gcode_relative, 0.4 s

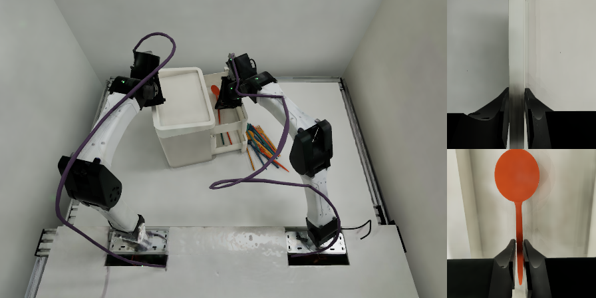R 449 30 192, 44 51 -74, 19 -86 -48, 6. L 415 254 262, 69 18 -70, 25 -97 0, 15. Camera -175 12 950, 50 0 -87, 1 -100 0

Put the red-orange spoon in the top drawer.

T1 G91 G1 X-0.9 Y1.1 Z-10.4 A0.1 B0.1 C0.2 S0.0
T2 G91 G1 X0.0 Y0.0 Z0.0 A0.0 B0.0 C0.0 S0.0
